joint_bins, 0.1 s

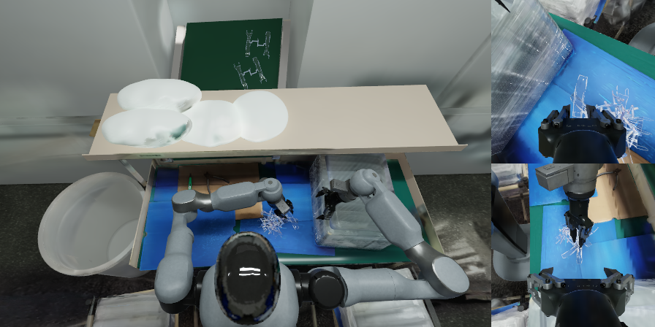R joints -142 -4 106 112 27 -28 -77, 352 -306 252, 5 40 -91, 99 -12 0, 102. L joints 3 -80 53 -89 10 20 69, 368 -207 113, -4 -40 -92, -54 78 -31, 33. Camera -85 -7 1368, 52 1 -85, -1 -100 -2

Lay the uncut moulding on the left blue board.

128 128 128 128 128 128 128 255 128 127 129 129 128 127 126 70
